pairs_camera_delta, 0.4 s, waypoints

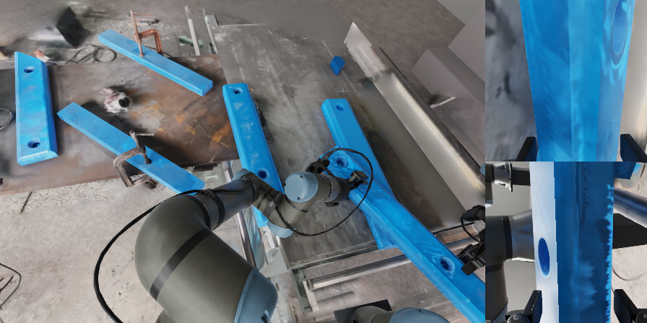R 612 306 744, -76 65 2, 27 29 92, 68. L 367 91 857, 74 8 66, 51 -70 -50, 76. Camera 799, 9 -54 -84

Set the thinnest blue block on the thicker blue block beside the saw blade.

R: position x=+0 y=-1 z=+0 rotation rx=+0.1 ry=+0.0 rz=-0.1 grip=-40 | L: position x=+0 y=+0 z=+0 grip=-40
